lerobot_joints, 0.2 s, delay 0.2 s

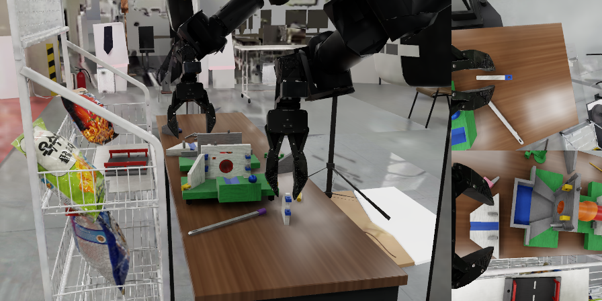R joints 91 -133 -55 -63 -38 -2 53, 504 -315 61, -1 34 -94, 100 1 -1, 84. L joints -77 27 -113 -114 160 -85 78, 387 176 75, 8 33 -94, 97 -23 0, 29. Camera 698 1046 438, -20 -94 -29, -98 21 0
{"right_j1.pos": 91.0, "right_j2.pos": -132.6, "right_j3.pos": -55.2, "right_j4.pos": -62.8, "right_j5.pos": -38.3, "right_j6.pos": -1.9, "right_j7.pos": 52.6, "right_grip.pos": 92, "left_j1.pos": -76.7, "left_j2.pos": 27.1, "left_j3.pos": -113.1, "left_j4.pos": -114.4, "left_j5.pos": 159.7, "left_j6.pos": -84.5, "left_j7.pos": 77.7, "left_grip.pos": 32}

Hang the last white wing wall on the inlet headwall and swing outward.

{"right_j1.pos": 91.0, "right_j2.pos": -132.6, "right_j3.pos": -55.2, "right_j4.pos": -62.8, "right_j5.pos": -38.3, "right_j6.pos": -1.9, "right_j7.pos": 52.6, "right_grip.pos": 91, "left_j1.pos": -75.0, "left_j2.pos": 27.2, "left_j3.pos": -112.7, "left_j4.pos": -112.9, "left_j5.pos": 159.7, "left_j6.pos": -83.5, "left_j7.pos": 76.5, "left_grip.pos": 27}
